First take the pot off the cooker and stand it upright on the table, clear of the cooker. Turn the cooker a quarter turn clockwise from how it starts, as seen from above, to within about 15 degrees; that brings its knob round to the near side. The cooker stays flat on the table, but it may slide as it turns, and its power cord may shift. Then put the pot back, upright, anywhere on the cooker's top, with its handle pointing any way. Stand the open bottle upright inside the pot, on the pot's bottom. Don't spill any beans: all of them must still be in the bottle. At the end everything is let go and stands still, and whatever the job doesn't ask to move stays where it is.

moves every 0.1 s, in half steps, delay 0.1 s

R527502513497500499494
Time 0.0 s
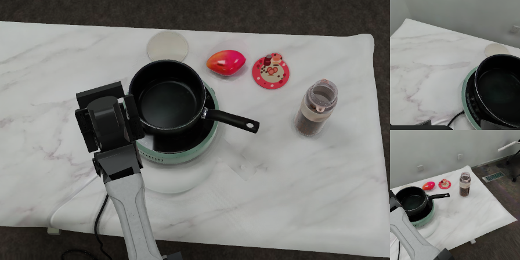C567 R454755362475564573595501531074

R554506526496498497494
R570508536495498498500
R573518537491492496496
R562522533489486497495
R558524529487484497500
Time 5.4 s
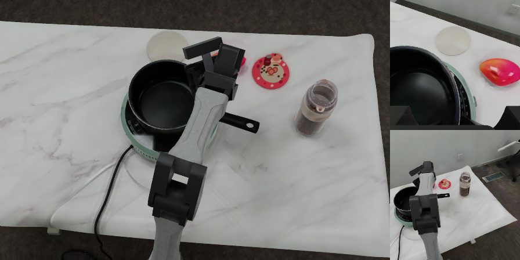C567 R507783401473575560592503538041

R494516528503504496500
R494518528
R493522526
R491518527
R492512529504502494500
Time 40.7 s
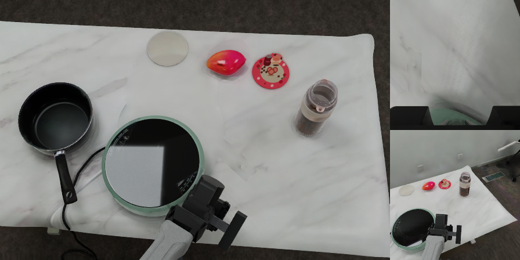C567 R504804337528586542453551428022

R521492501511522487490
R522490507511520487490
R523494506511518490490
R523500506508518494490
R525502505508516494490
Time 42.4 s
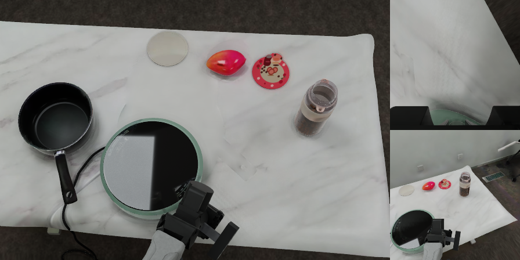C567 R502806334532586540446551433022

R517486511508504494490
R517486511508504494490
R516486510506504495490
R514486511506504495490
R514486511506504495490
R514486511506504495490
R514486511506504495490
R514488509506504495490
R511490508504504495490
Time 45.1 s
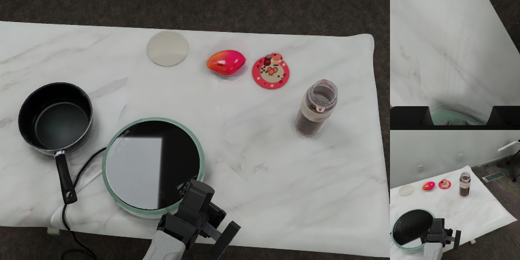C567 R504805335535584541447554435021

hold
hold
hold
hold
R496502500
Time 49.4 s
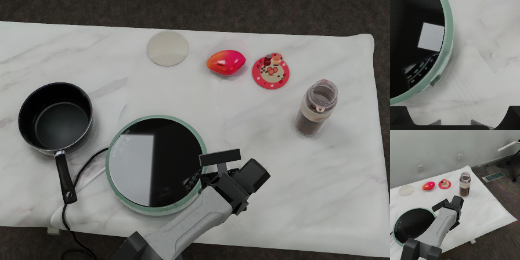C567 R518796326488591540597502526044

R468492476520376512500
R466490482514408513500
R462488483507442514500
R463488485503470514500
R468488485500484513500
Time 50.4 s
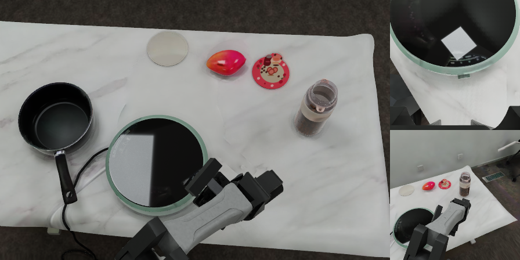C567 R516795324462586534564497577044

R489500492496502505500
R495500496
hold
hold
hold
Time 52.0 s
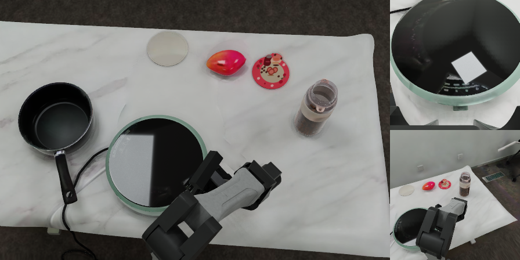C567 R508803336440571536554503584052

R484516517505496502500
R486516512
R484516508
R482518509
R483516506
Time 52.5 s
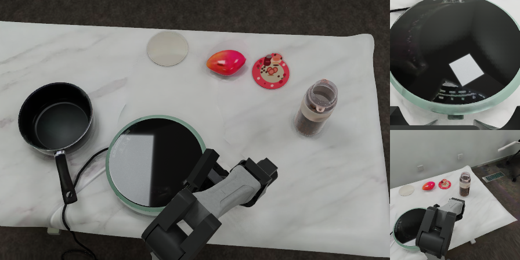C567 R507804338440571537552500585052

R487512505
R492508502
R492508502
R491508500
R491508500
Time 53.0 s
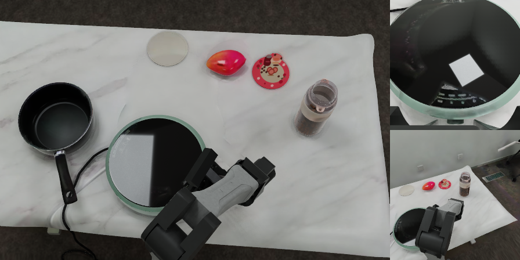C567 R506805339440571537552500585052

R493506499
R496504500
hold
hold
hold
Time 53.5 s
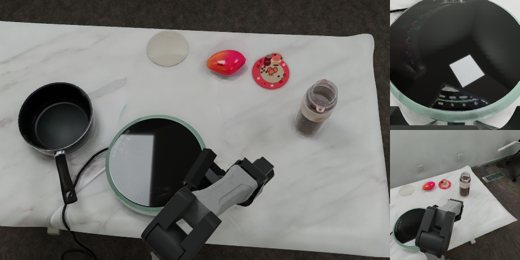C567 R505806339439570537552500585052

hold
hold
R499502498501500502460
R499500498501500502460
R497500499499500503462
R497498499501500502478
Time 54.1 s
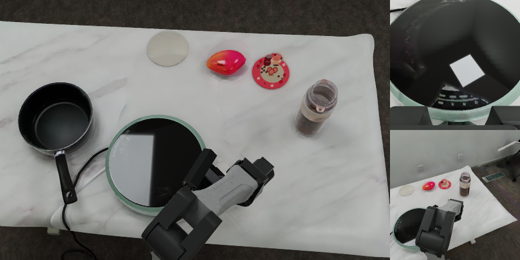C567 R506806339439570537552501585023

R498500501501500502478
R498500501501500502478
R494486505505500504490
R492472511507502505490
R492468511507502505490
R492464511507502505490
R495468507505500504490
R496470505
R497474504501500502490
R498476501
R498476501
R498476501
R498476501
R498476501
R498478501
R498480501
R498486501
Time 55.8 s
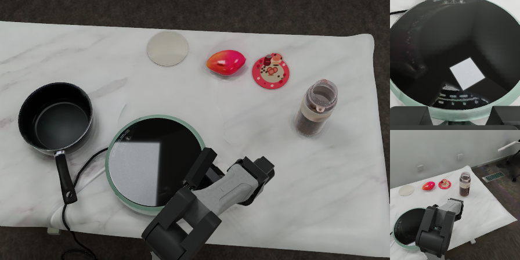C567 R505805339438570536552502585022

R498488501
R501490502
R501492502
R499494503
R499496503
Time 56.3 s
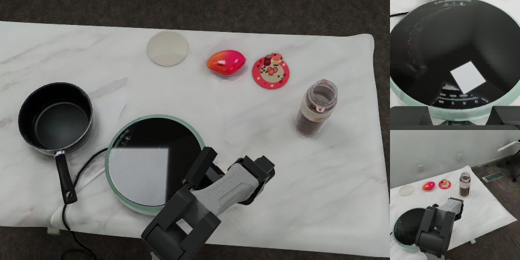C567 R505804339438570536552502585022

hold
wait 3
R496500497500502500490
R491500491499506503490
R482502482497510504490
R473504473496516506490
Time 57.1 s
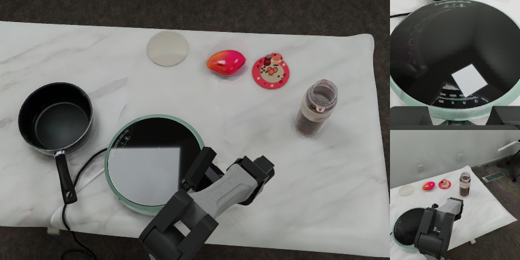C567 R505803338439570537552501585022

R467508467496520506490
R466510464497522508490
R462510461497526508490
R457512461497526508490
R456510462497526508490
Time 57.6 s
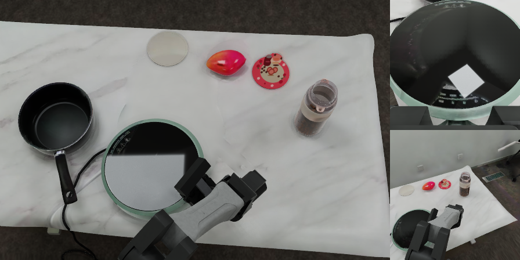C567 R500802331444571544563501578022

R455512465497526508490
R454512467500524509490
R453514470500524509490
R457512477500520509490
R462512483500516509490
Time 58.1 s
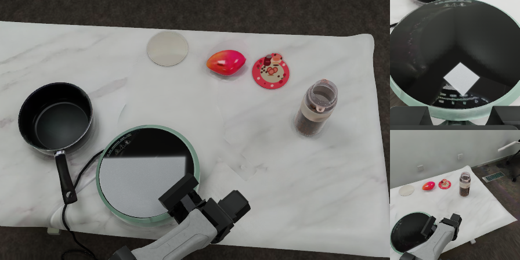C567 R493802323454571552575500566022

R471510492502512508490
R474510498504506507490
R488512504505502504490
R501514511507498501490
R503520510505498502490
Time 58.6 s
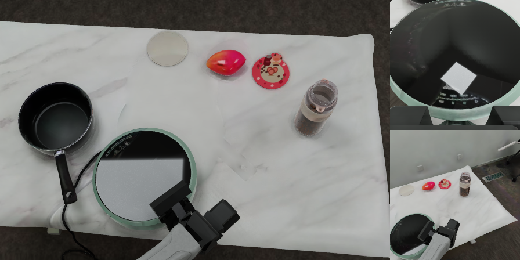C567 R489802319458571556580500561022

R503526505505498502490
R505528504
R505526504504496503490
R504524503
R504524498499496503490
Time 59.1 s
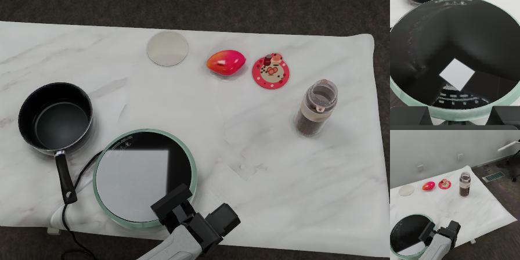C567 R489804319457570557580501560022

R501522497
R499520498
R499518498
R499518498
R501518497
R501518497
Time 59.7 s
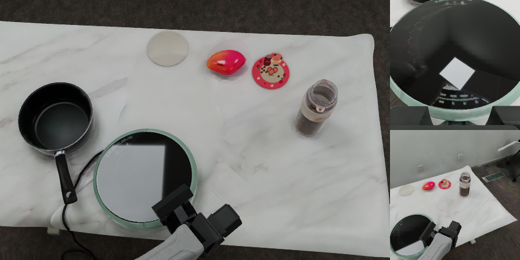C567 R490805319456570557580500561022

R499516498
R499510498
R499506498
R497506499
R496506497
R496504497
R496504497
R496504497
R496504497
R496504497
R496504497
R496504497
R496504497498500501522
R497504499498500501522
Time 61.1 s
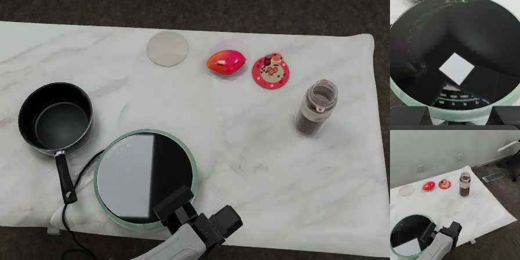C567 R490806319456570556579501561022

R496504497498500501521
R504504503
R506502504
R506502504
R505502502
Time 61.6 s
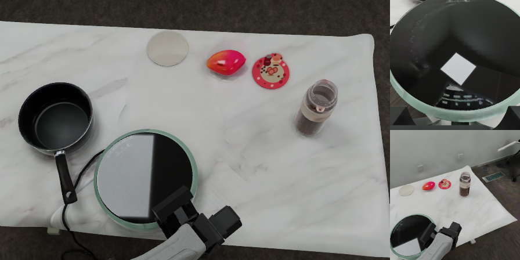C567 R489806318455570556579502561044

R513482491
R521462480
R519422481
R518390486
R488380499496506497500
R461384507494516501500
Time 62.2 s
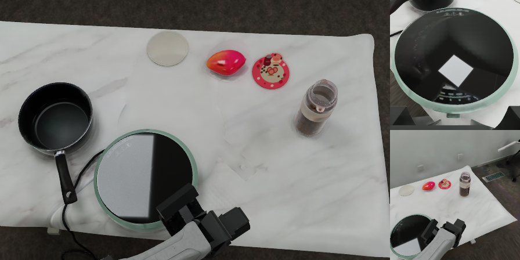C567 R493795319456568558579498561044

R433424514489528505500
R425458521485542510500
R442486528482554509500
R459500539481566507500
R473500552484578504500
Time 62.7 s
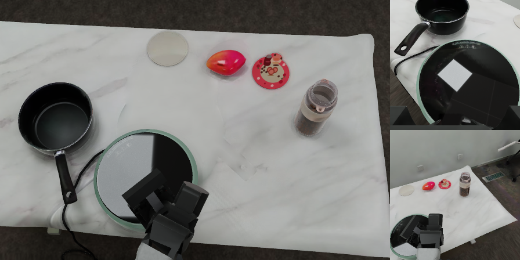C567 R475782323456568558578497562044

R482496561491580500500
R484488569498586496500
R485486575501586497500
R484486574503582496500
R482478579507582496500
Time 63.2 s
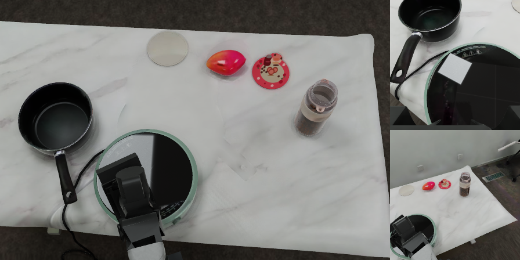C567 R461785329469575559590504543044

R474462585514578497500
R472456584520572499500
R467456584521570501500
R463460582518568500500
R463464577517564498500
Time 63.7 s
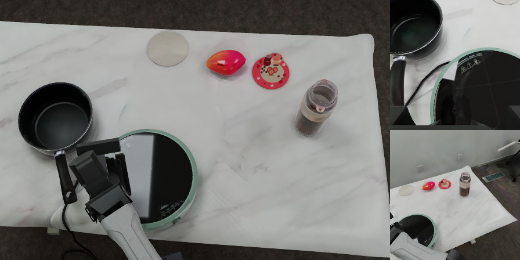C567 R450785339491578562599500515044

R461464577517562498500
R462466571515562499500
R468468564512558498500
R467472562512558496500
R469474559509556495500
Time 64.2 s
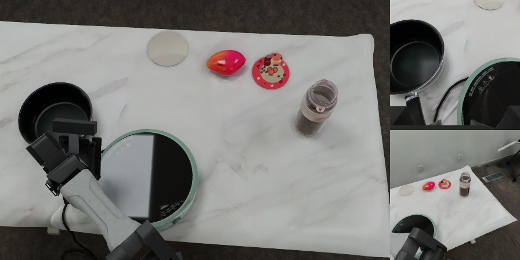C567 R435783351507577564599501488044

R474476554508552494500
R493478539508542494500
R504478529509538491500
R507480526508534489500
R500480531508532489500
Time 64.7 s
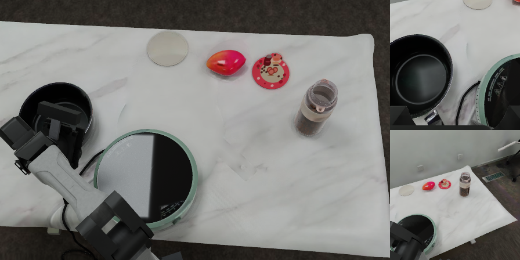C567 R425782358520577560595501467044

R502482530509528491500
R511482526509524491500
R515480524509522491500
R514480522509520491500
R510480524509518491500
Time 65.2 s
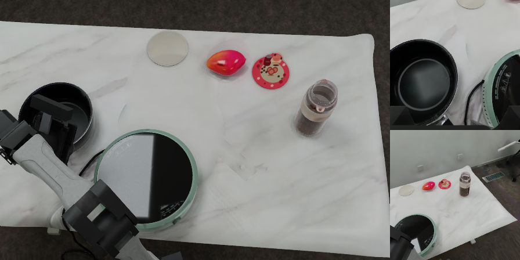C567 R421782361527577557591500458044

R510482524509518491500
R512482523509516491500
R517482520509514491500
R523482518509512491500
R523482518509510491500
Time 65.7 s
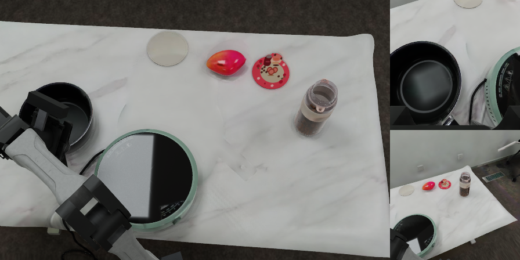C567 R418782363530578555589500453044

R521482519511508490500
R519482519512508492500
R518486518510508493500
R515490512506506495500
R511494508504504495500
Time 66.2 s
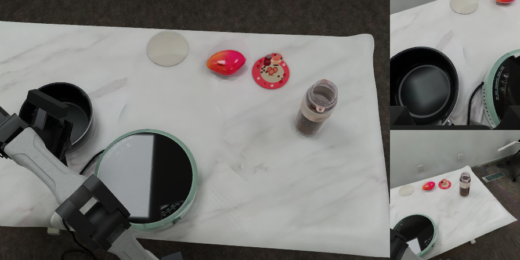C567 R420780364533575557587499451044

R507498505
hold
hold
hold
hold
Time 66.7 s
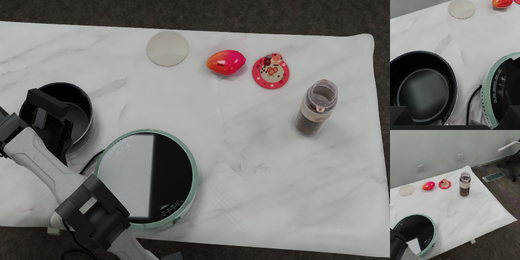C567 R421779365535573558587498450044

R503530510
R508556520
R509564522
R514572531
R512570541
R508558537500496504500
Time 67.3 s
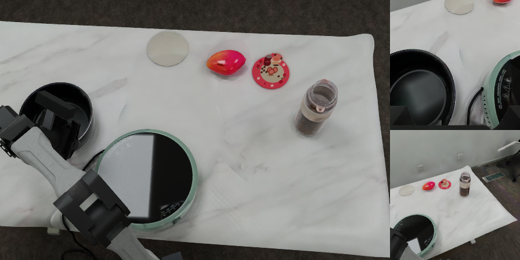C567 R424788368537573557586497449044

R508554537500494504500
R504548534500494504500
R504544529498492505500
R504542525497494504500
R502534517497494504500
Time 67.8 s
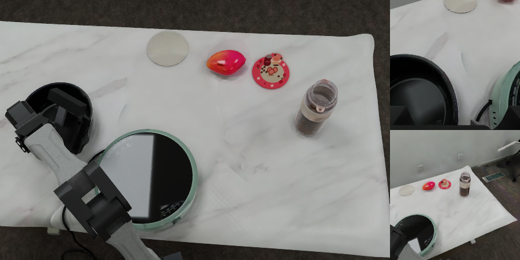C567 R427797375537573558585497448044

R499530512497494504500
R499528507496494505500
R501528506495494503500
R504530507495494503500
R503530505495494503500
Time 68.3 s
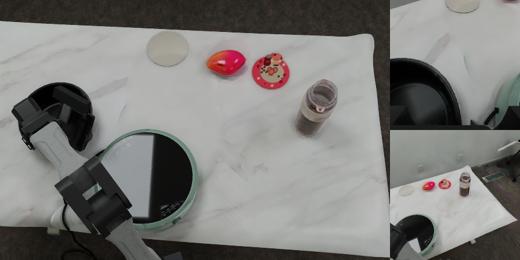C567 R428800378537572559586499448044

R503530505495494503500
R501526502495494503500
R499522498495496503500
R499518494494496501500
R497516495494496501500
